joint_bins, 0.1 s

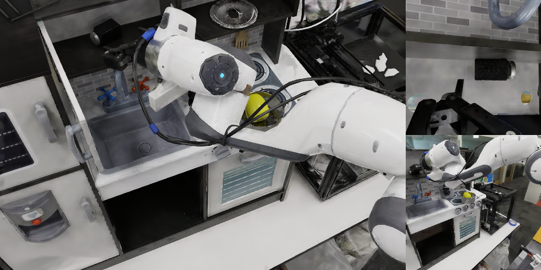R joints 22 25 -1 -83 -43 174 43, 801 357 770, 88 27 -38, -29 96 -1, 88. Camera 58 501 1399, 55 -25 -80, -41 -91 0

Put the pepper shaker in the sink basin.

128 128 128 128 129 128 127 255
